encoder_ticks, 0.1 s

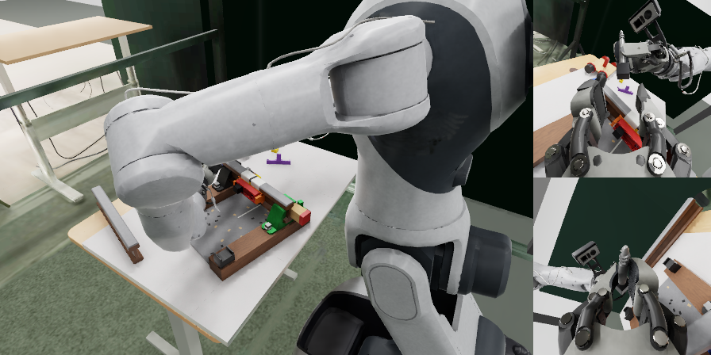R joints -42 -53 14 -90 16 -17 -5, 458 55 244, 51 86 1, 46 -26 -85, 13. L joints 10 -44 43 -82 12 -35 60, 416 121 222, 42 -90 8, -81 -34 48, 35. Camera -114 660 698, 44 -67 -60, -83 -55 0
1574,1441,2210,1022,2228,1858,1997,13,2159,1552,2541,1111,2189,1653,2725,35

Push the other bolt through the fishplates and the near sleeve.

1574,1441,2210,1023,2228,1858,1996,0,2151,1552,2540,1100,2172,1661,2699,35
